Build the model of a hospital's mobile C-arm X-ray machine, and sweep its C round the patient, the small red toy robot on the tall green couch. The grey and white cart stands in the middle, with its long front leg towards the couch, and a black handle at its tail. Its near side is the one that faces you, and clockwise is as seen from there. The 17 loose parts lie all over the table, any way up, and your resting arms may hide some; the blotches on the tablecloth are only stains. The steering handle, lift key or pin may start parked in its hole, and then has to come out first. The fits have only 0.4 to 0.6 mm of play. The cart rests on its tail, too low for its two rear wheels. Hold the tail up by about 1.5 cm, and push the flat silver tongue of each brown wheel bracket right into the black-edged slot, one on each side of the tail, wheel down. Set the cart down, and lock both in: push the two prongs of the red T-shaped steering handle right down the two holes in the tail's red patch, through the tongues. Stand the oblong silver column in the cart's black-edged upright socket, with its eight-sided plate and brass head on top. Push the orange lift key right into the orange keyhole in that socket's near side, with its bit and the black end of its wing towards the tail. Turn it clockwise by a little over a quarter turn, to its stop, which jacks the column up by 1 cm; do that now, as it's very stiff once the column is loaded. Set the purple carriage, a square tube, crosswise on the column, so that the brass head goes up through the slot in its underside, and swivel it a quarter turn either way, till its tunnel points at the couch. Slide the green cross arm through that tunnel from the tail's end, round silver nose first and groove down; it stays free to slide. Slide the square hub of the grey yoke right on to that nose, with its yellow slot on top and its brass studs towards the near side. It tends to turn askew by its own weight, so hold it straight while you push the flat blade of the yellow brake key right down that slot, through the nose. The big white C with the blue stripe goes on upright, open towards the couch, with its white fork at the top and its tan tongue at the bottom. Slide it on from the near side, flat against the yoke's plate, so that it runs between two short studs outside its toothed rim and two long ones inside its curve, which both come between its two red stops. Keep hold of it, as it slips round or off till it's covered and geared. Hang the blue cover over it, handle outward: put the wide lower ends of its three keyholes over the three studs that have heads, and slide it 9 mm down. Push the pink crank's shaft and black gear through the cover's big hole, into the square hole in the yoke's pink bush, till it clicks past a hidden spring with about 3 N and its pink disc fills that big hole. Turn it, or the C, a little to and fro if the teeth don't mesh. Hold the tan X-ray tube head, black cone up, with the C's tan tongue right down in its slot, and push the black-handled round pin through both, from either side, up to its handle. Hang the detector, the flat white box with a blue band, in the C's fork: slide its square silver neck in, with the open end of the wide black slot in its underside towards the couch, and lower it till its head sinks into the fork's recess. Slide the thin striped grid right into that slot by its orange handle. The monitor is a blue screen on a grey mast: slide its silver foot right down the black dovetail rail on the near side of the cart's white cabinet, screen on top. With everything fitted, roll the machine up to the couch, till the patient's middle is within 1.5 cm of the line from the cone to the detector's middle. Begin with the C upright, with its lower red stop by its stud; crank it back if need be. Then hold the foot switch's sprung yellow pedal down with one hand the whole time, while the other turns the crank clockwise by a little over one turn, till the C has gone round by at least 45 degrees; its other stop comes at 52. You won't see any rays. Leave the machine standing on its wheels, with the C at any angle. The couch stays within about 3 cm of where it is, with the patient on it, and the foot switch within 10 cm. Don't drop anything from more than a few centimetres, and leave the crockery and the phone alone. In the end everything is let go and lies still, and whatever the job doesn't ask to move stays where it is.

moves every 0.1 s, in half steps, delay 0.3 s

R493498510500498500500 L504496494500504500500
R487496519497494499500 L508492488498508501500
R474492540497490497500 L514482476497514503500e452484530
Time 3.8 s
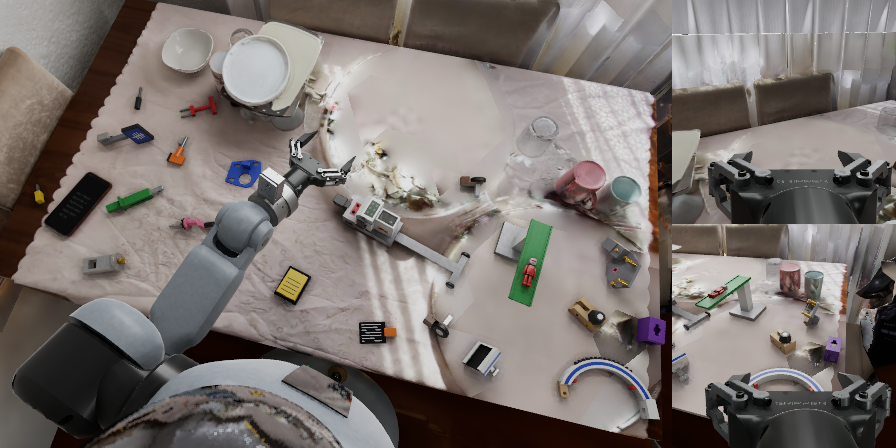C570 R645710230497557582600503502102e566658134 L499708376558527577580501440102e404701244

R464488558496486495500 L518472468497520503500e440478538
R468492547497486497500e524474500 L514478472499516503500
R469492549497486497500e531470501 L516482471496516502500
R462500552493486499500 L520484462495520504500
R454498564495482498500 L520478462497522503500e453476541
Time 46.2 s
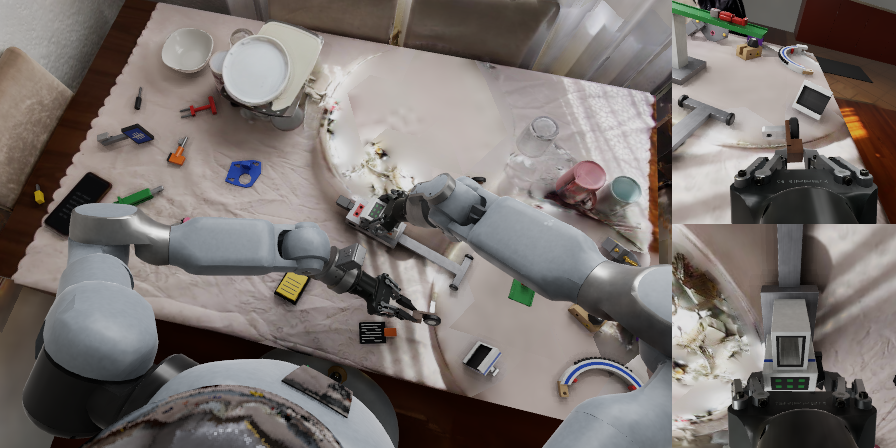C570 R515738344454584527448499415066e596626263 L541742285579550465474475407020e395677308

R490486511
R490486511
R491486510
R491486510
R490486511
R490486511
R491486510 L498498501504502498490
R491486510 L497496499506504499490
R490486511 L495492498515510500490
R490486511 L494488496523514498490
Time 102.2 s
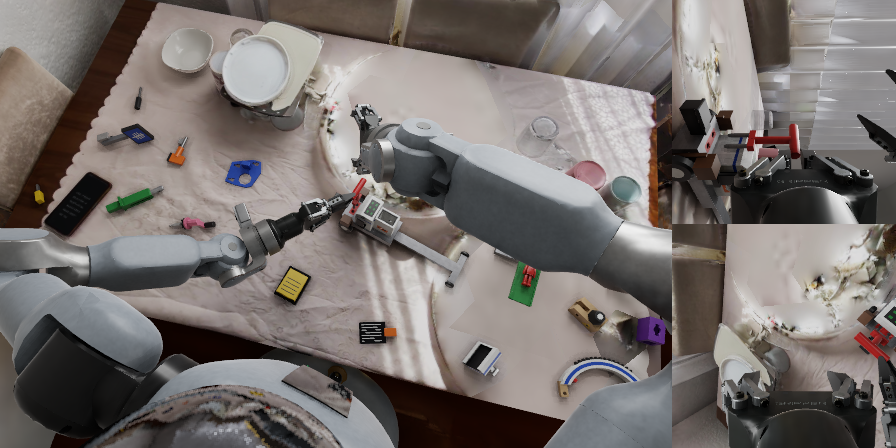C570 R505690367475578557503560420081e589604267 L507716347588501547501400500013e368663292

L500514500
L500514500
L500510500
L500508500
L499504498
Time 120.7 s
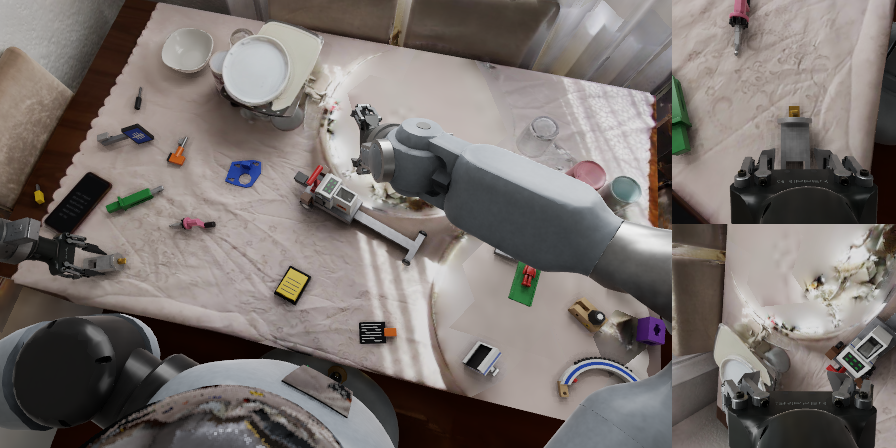C570 R505689367475578557503560420081e589604267 L361751318539592503510499400048e348631242

L500500500500500500460
L500500500500500500460
L500500500500500500462
L500500500500500500467
L500500500500500500467
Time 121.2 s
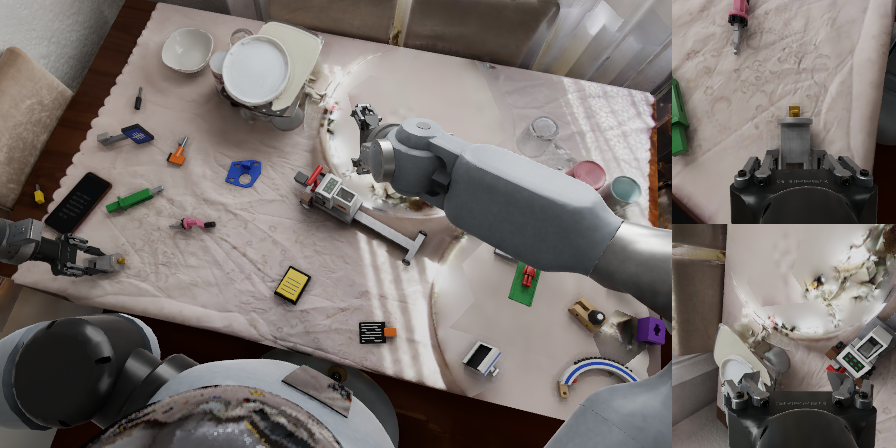C570 R505689367475578557503560420081e589604267 L361752318539592503510499400034e348632242

L500500500500500500467
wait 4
R497498497499502503500 L500494500
R494496496496502506500 L500488500
R487490490494504516500 L506470504502500499490
R484488488494508525500 L513456505503498497490
R480490485493508529500 L529446511506496493490
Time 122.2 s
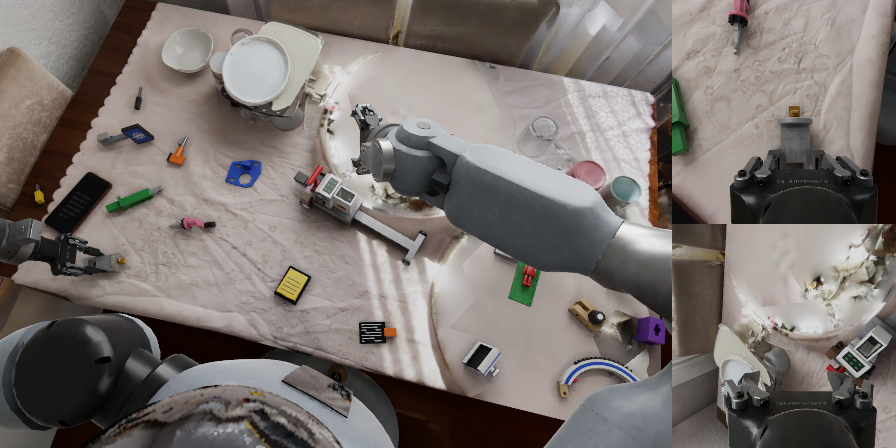C570 R504689367474578557501559419081e590605267 L361751318539592503510499400034e348631241

R477490482492508530500e522522481 L541442514509496491490
R483492486493506523500e514510487 L538454512508498492490
R486492489496506519489 L543458514507498490490
R484494488495506522489 L552456518510496487490
R480496485494506525492 L557452520511494486490
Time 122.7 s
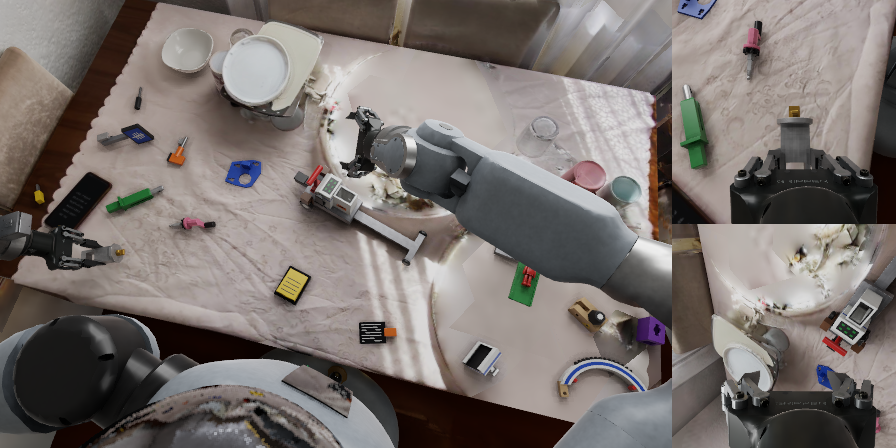C570 R500687363462575554484552416081e595610263 L366740320543590508513503401034e349629236

R483496486494508525500 L559456520511494486490
R483496486494506525500e515522485 L565456523513494485490
R481496487494506525500e513520485 L565458523513494485490
R492500492495504513500 L541474514508498492490
R491502489496504515500 L542474516508498492490
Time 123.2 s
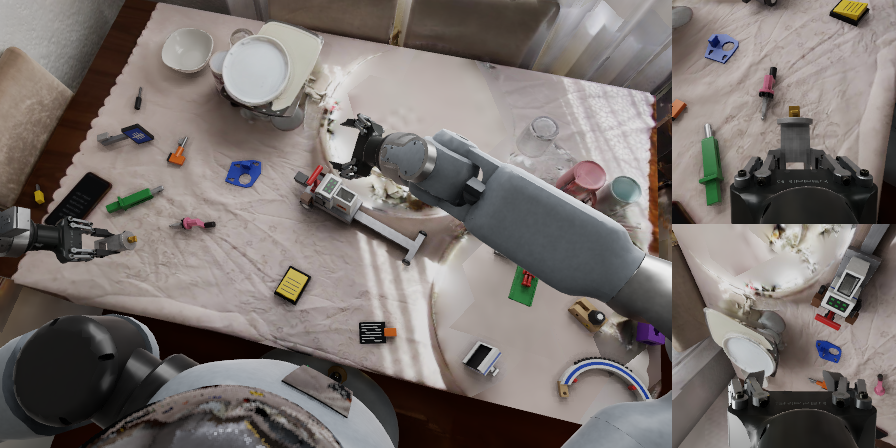C570 R495685360449568553468542415071e599617259 L380729325553583519519511402034e351630229

R484494488495506522500 L554466522512494488490
R482500484491506524500 L567460523513494485490
R487500490495504513500 L543474514507498490490
R490498491498504514500 L544474515509498490490
R486496489495506522500 L555470519511494486490
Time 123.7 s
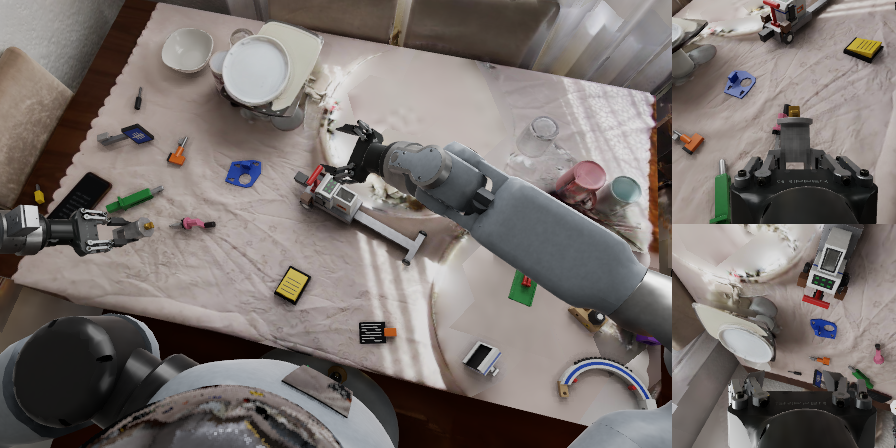C570 R492684357440561552458531415071e601623256 L392721329559575529525517405034e354633223

R485500485492508526500 L569464522512492484490
R490500491496504515500 L545478513507496490490
R487498490496504515488 L545478513509498490490
R484496489494506520488 L556472519511494486490
R483500486493506523492 L571466521512494484490
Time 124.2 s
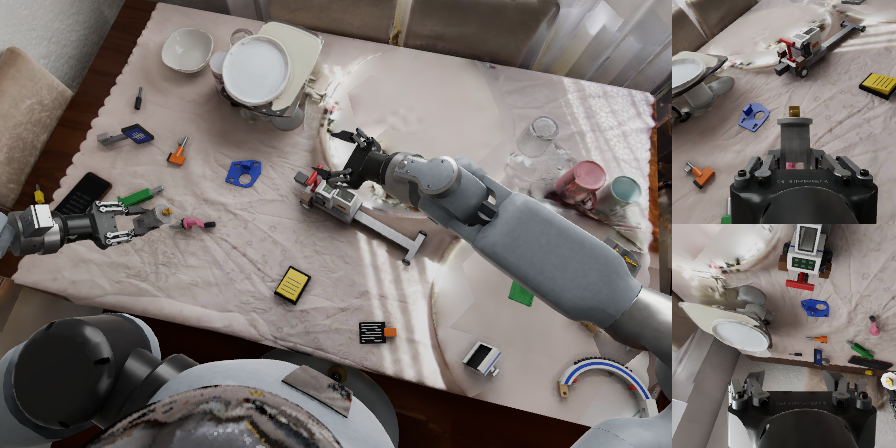C570 R489684355434554552450520416071e603630253 L404715333565567537531521407034e356638219

R491500491496504515500 L545476513509498490490
R491500491496504515500 L545478513509498490490e515528489
R486498489496506521500 L556474519511494486490
R482502484494506525500 L573468520512494484490
R489504490493504514500 L545478513509496491490
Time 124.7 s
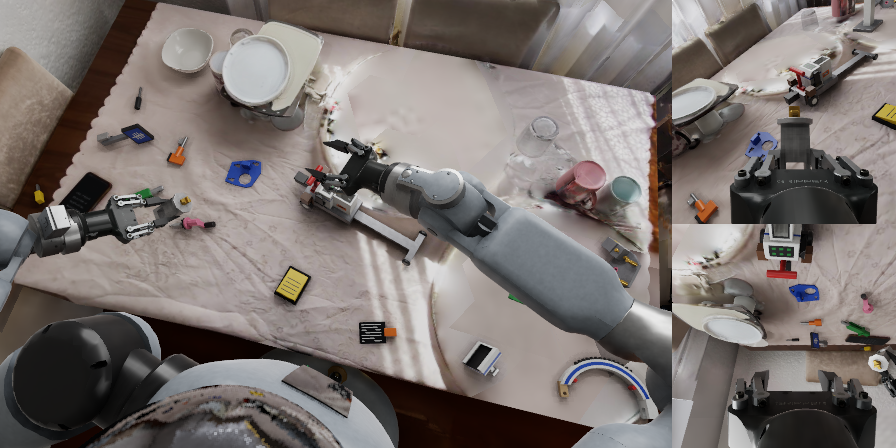C570 R486683353429546553445509417059e604636250 L415710338569557545537525411034e359642217

R490500493495504513500 L545480513509496491490
R487496490496506519500 L557474520511494486490
R482504484494508525500 L573470520512496484490
R489504490496504515500 L544480511509498490490
R489504490496504515500 L546482510509496490490
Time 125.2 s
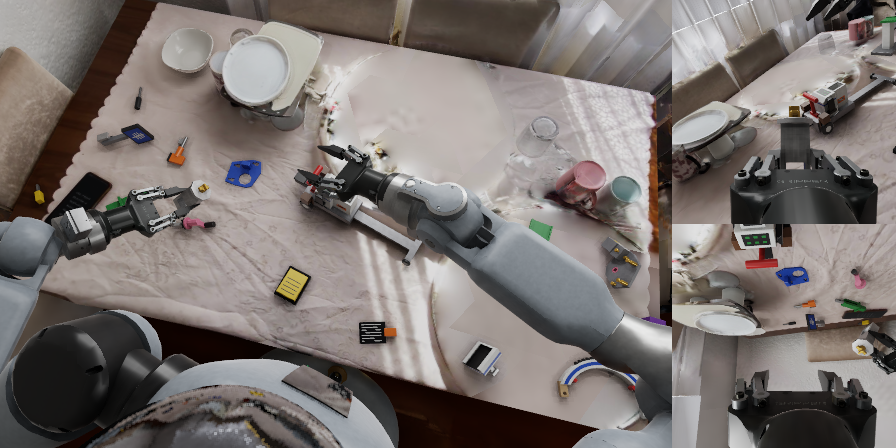C570 R482683350424535555440495420059e604643247 L429704343572544554546530416034e363650214

R487500490494506520500 L557478520511492486490
R483510486491506524500 L577472520513494481490
R490504491496504515500 L547480512509498490490
R491506495496504511500 L547484512509498490490
R488502499497504512500 L557484520511494486490
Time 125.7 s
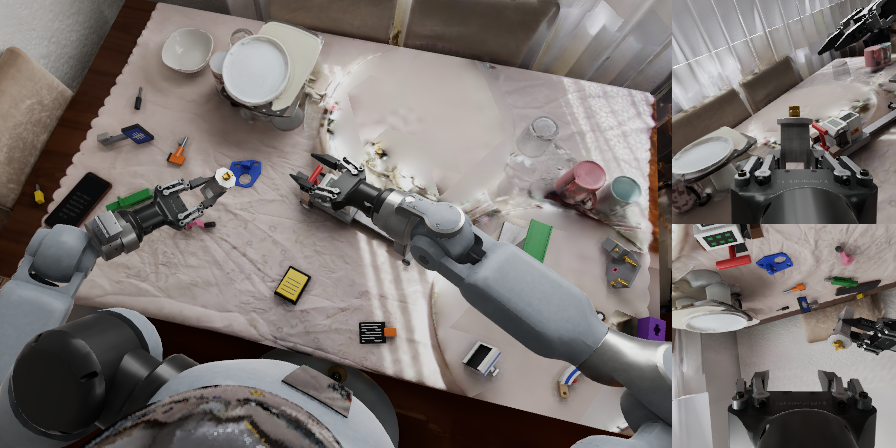C570 R479683348422524557438480424059e603651243 L442700348572530562554532422034e368659214

R482506495495504513500 L569482517512494484490
R488504497496502511500 L545484513510496489490
R491502500498502505500 L537488510509498490490
R495500504 L534492511507496490490
R495500502500500504500 L531496510505496491490
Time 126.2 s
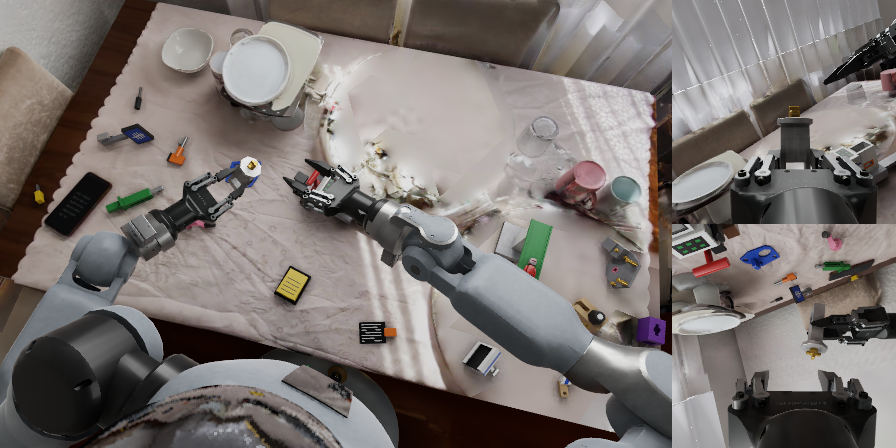C570 R476685347421519559439472426059e601656242 L455697351572518567560532427034e374669215

R495500502e494514496 L526494508506498493490
R496502502 L520496506504498494490
R496500500 L516496506e496504511
L511496504503500497490e489496509
L510496502
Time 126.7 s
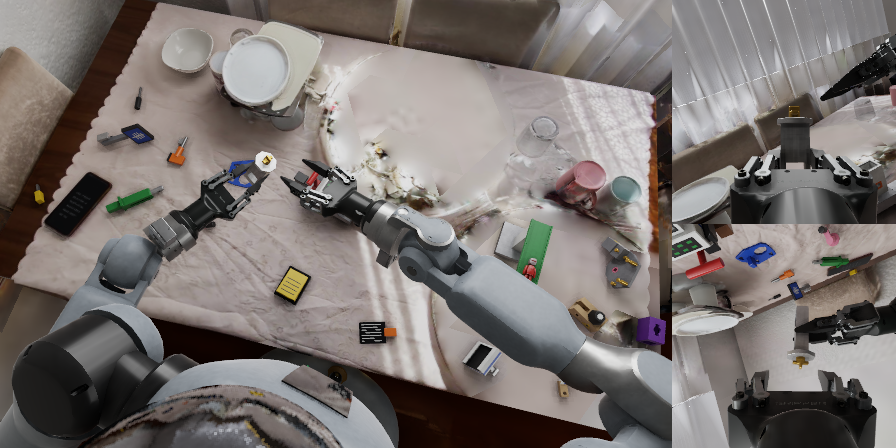C570 R475685347421517559439470427059e600658242 L461697354571510569564532430034e378674216

L511500504503498497490
L513496505
L512496503503498497490
L508496503
L503496501e492496506
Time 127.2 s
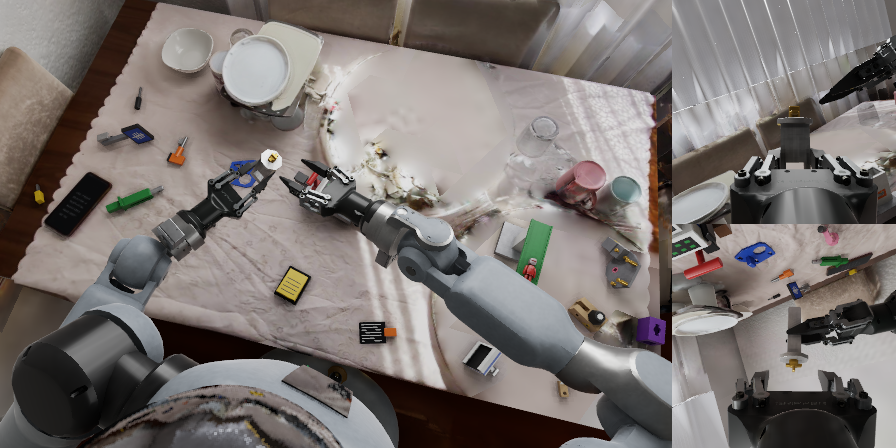C570 R475685347421517559439470427059e600658242 L464696355571508570565532431034e378675217

L501496502e490494507
hold
hold
hold
hold
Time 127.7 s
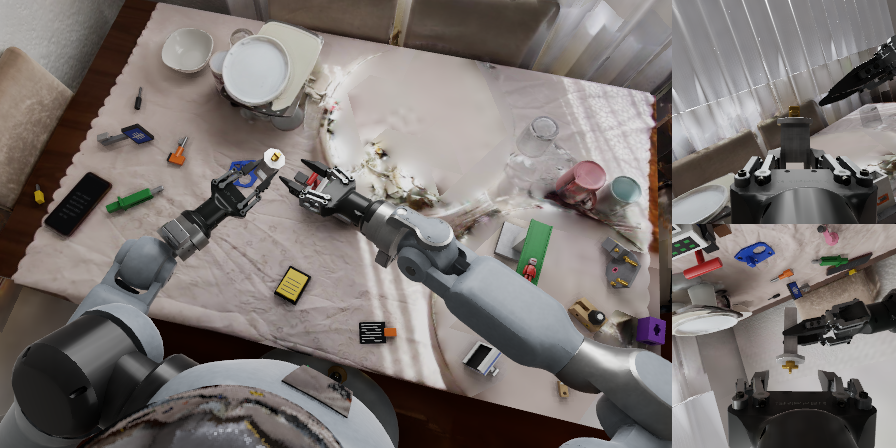C570 R475685347421517559439470427059e600659242 L465696355571506571566532432034e378675218

R495502504
R492502506
R492502506
R492504508
R493506510
R491506510498500501500
R491506510
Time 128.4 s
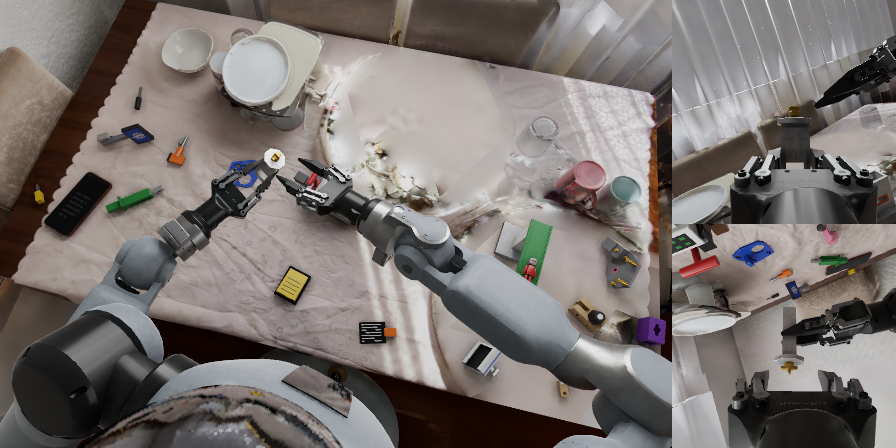C570 R473685348421517559439470427059e599659243 L465696355570506571566532432034e378675218

R491504509
R491504509
R491504509
R489504509
R489504509
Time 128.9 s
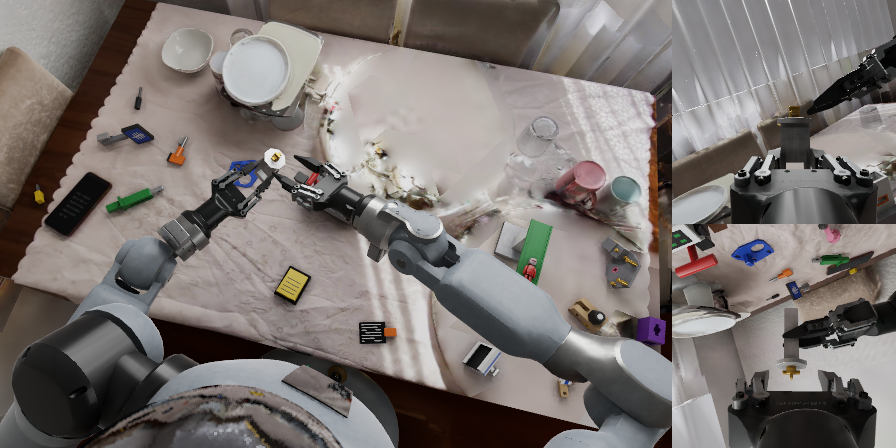C570 R471686350421517559439470426059e596660246 L465696355571506571566532432034e378675218

R489504509
R493504510
R492504508
R491504509
R489504509
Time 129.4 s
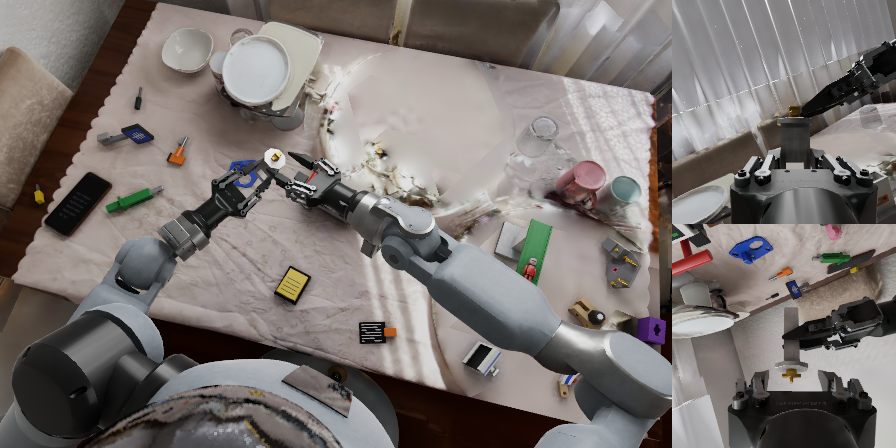C570 R468687353421517558439470426059e594661248 L465696355571506571566532432034e378675218

R491504509
R494506507
R494506507
R497504503
hold
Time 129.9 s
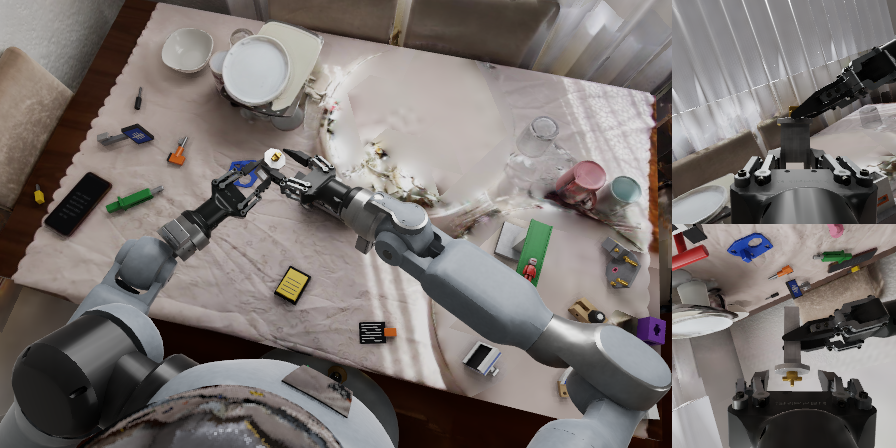C570 R465687354421517558439470426059e592662250 L465696355571506571566532432034e378675218

R500502500501500502460
R500502500501500502460
R500502500498500501460
R500502500498500501460
R500502500500500500460
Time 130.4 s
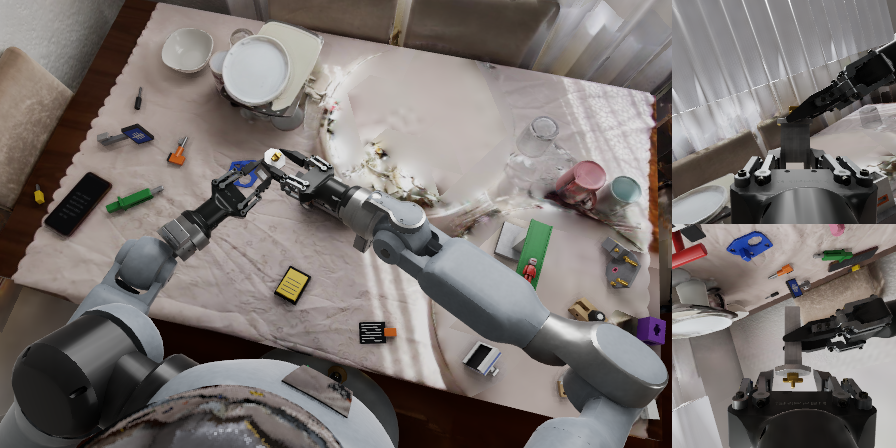C570 R465688355421516559439469426042e592662251 L465696355571506571566532432034e378675218

R499502498500500500460
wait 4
L499500498500500500516
L499500498500500500516
L500500500500500500513
L498504501498500501505
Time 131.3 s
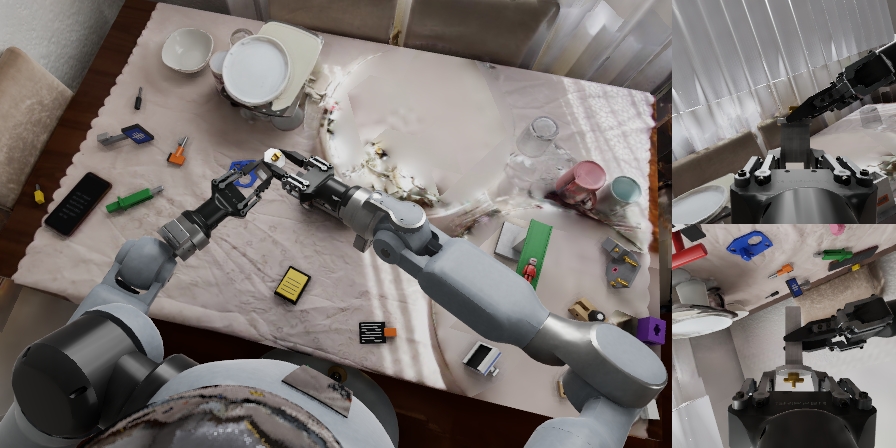C570 R465688355421516559440469427042e591662251 L465696355570506571566532432034e378675218

R501496502 L498504501
R501496502 L498504501
L497506499
L495506498
L493504494
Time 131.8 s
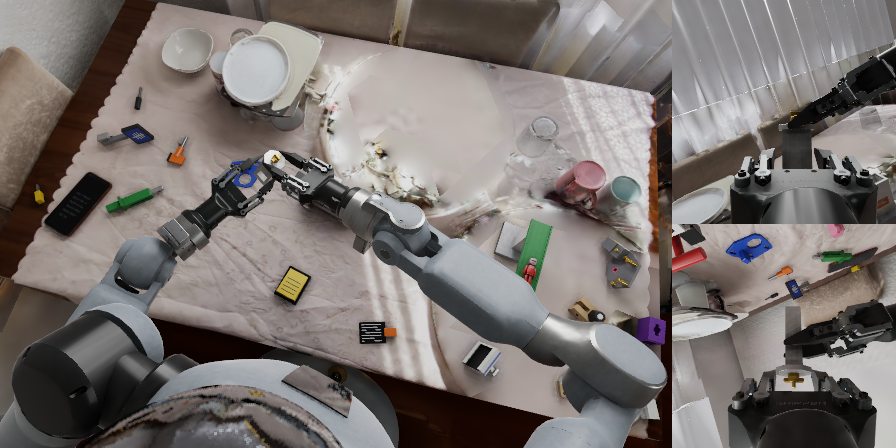C570 R465688355421516558440469427042e591662251 L465695355571506570565532432049e378675218

L485502487
L478502479
L473498468
L471492460496502500500e478448470
R511500500500498496490 L489490455488506499500e469442479
R520500500500498491490 L505494452483508501500
R545502502502494484490 L527514453478510501500
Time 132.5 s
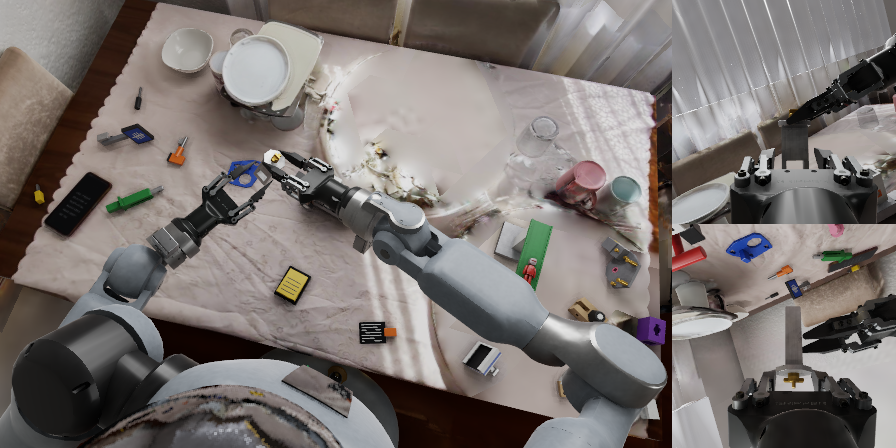C570 R465688355421516559440469427042e592662251 L461695350571506570565531431049e376670213

R559508500504490479490 L541530455476514500500
R550508504502496484490 L531526471484510498500
R549516502501496482490 L523536477487506501500
R555524495501490478490 L524556476483506501500
R569522502503492477490 L526562475483508501500
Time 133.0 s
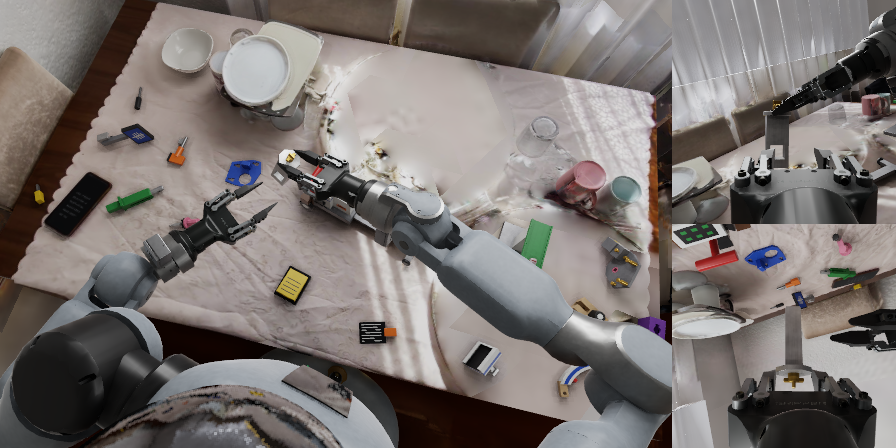C570 R475688356421525556439478424042e597654250 L466697339577517561559519421049e370661212

R570530504502494475490 L522568479485508500500
R565538499502492475490 L518572481487506499500
R562536501502492479490e513480490 L514572483489504500500
R543524503501496487490e508492492 L509546490492502501500
R532524503500498491490 L506538493494502501500
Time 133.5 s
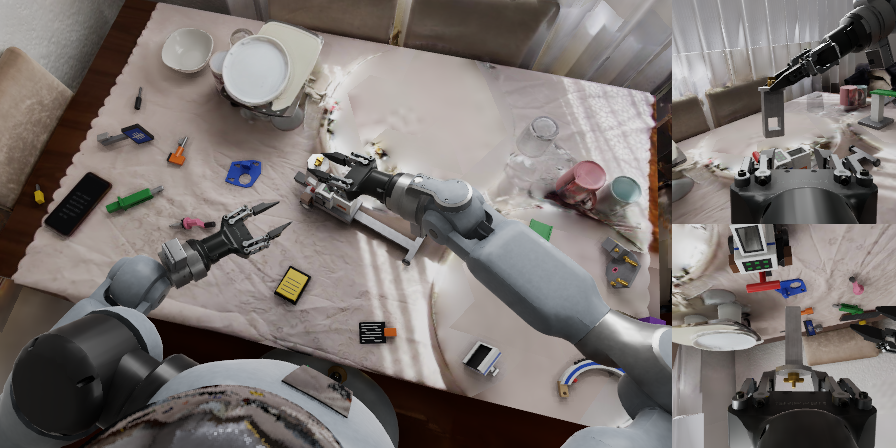C570 R487694354422538550443490419042e602647248 L472709333581523554554509416049e369663216

R525524502500496491490 L506538493
R529528502500498489490 L505540491494502501500
R524524500500498491490 L502534495
R517518499 L501526497
R513518501 L500522496
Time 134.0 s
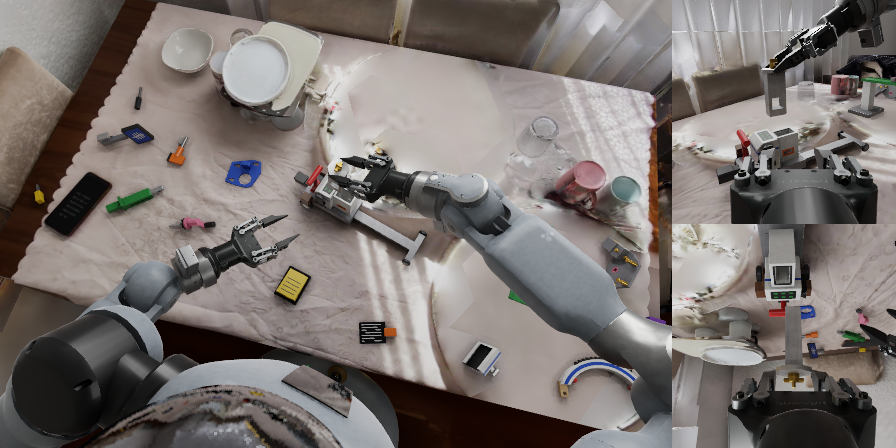C570 R497700355425547547446498416042e604643247 L475721331582526551552504414049e370667218

R511518500498500496490 L501518497498500501500
R508522499 L501518497
R505522498 L501518497496500502500
R504516498 L499514498
R500514496 L497508499
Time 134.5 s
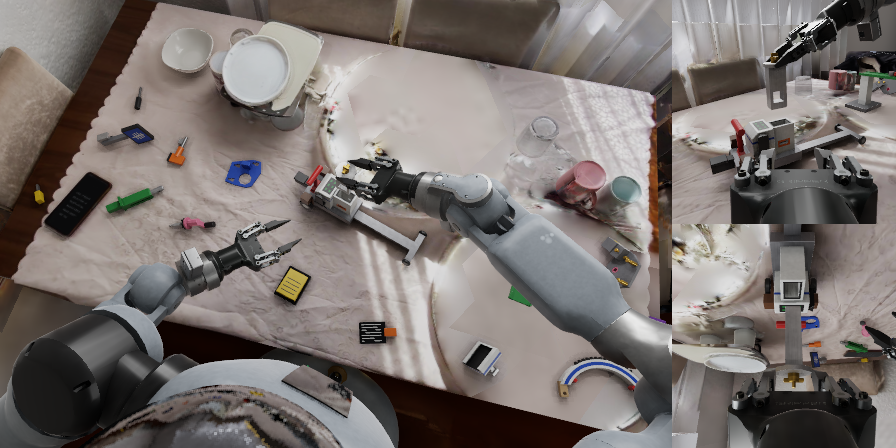C570 R500704355427549547446500416042e604643247 L475725330582527550551504414049e371668219

R498514496 L497506499
R498512496 L497506499
R498510496 L497506499
R498508496 L497506499
R498508496 L499504498
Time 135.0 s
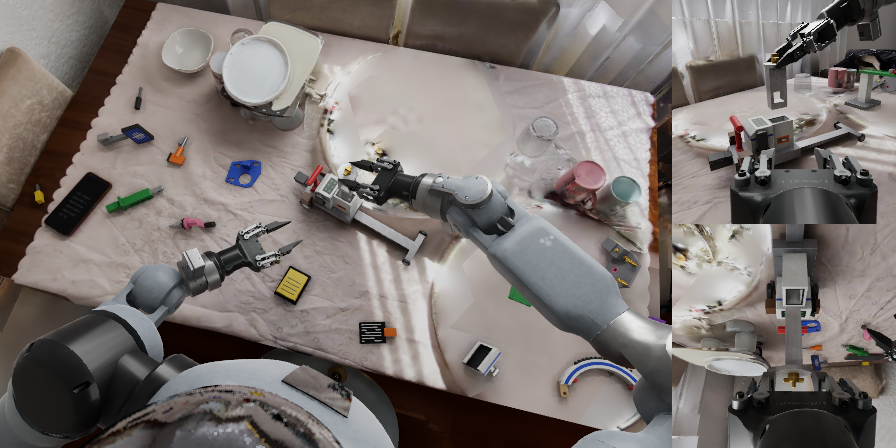C570 R501705355427549547446500416042e604643247 L475726330582528550551503414049e371669219

R498506496
R499504498
hold
hold
R500504500
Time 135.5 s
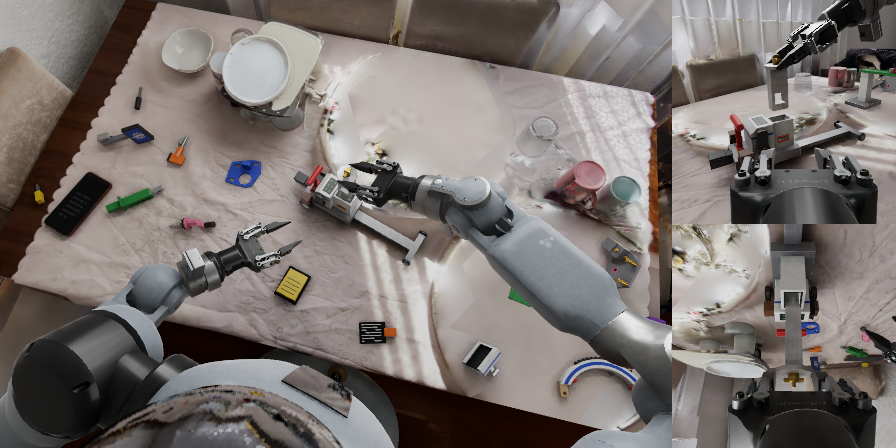C570 R500706355427549547446500416042e604644247 L475726330582528550551503414049e371669219

R499508498
R499512498
R499512498
R502512499
R502514499
R500512500
R500510500
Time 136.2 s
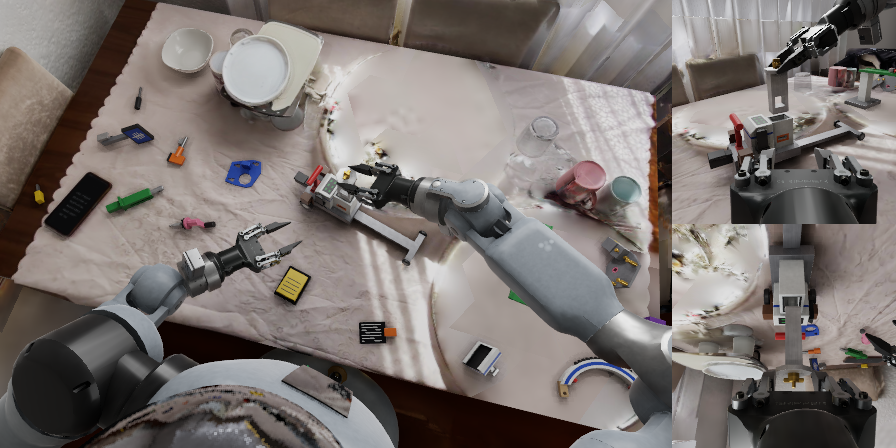C570 R500708355426549546446500416042e603644247 L475726330582528550551503414049e371669219

R501506502
R501506502
R498506501
R497506499
R500506500
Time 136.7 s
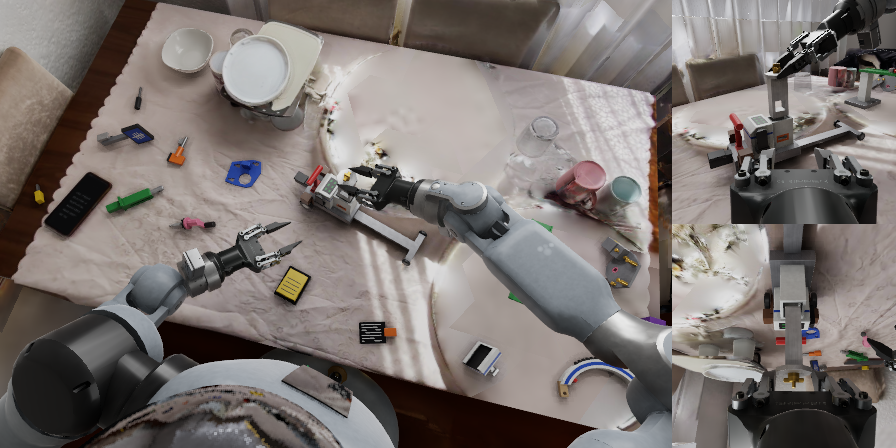C570 R500710355427549546446500416042e603645247 L475726330582528550551503414049e371669219

R501508502
R501512502
R500514500
R500510500
R500510500
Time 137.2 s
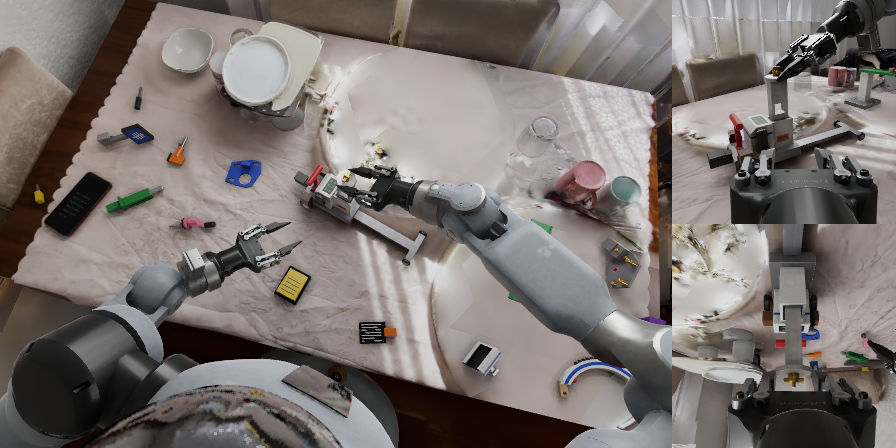C570 R500712355426549546446500416042e603646247 L475726330582528550551503414049e371669219

R500514500500498500490
R500512500
R500510500
R500512500
R500514500
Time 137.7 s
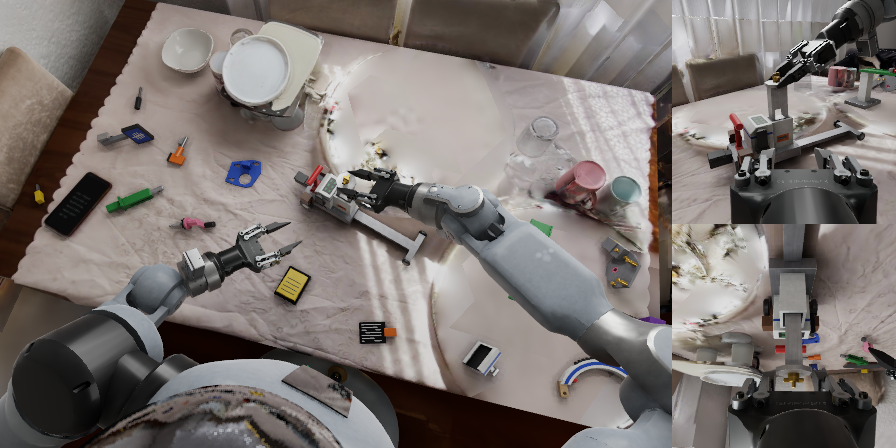C570 R500715355426549546447500415042e602647248 L475726330582528550551503414049e371669219

R500514500
R500514500
R500514500
R500514500
R500514500
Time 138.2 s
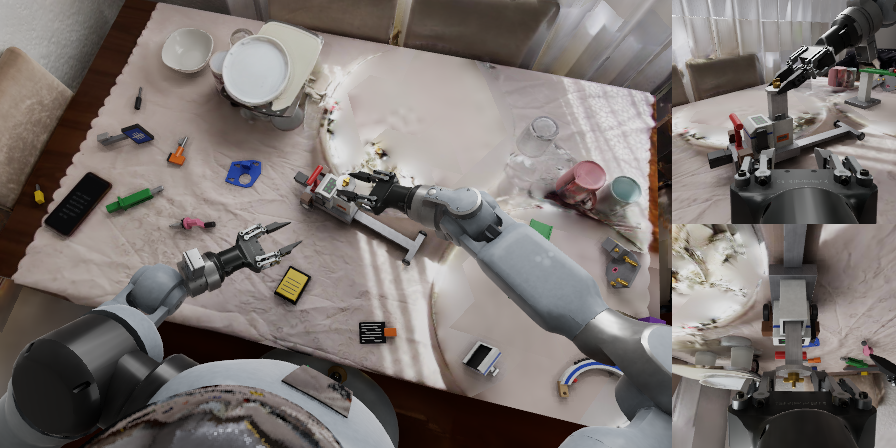C570 R500718355426549546447500415042e601649248 L475726330582528550551503414049e371669219

R500514500
R500514500
R500516500
R500514500
R502514499
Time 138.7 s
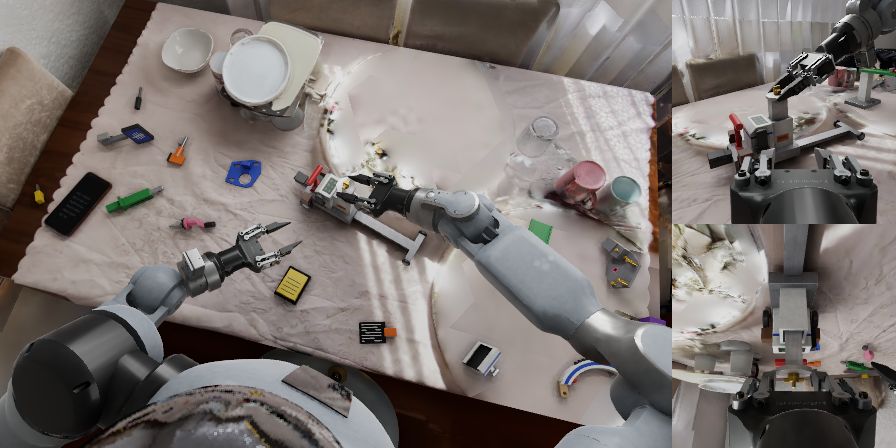C570 R500721355426549546447500415042e600650248 L475726330582528550551503414049e371669219

R502514499
R500514500
R500516500
R500516500
R500514500
